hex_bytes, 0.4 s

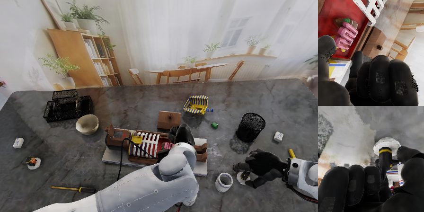R 294 684 261, -43 87 -23, 44 -2 -90, 36, tips -20 -127 217, -5 -166 202, -6 -114 116, 1 -118 100, 4 -112 83. L 44 634 361, -31 94 16, 26 -8 96, 43, tips -25 142 199, -13 188 192, -14 134 98, -5 130 90, 3 129 80. Camera 711, -1 75 66, 100 2 0

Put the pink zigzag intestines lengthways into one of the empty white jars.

80080080080080080095C8008008008008008008008008008008008008008008007C87FD8938008008008A3800800800800800800800800800800800800800800800
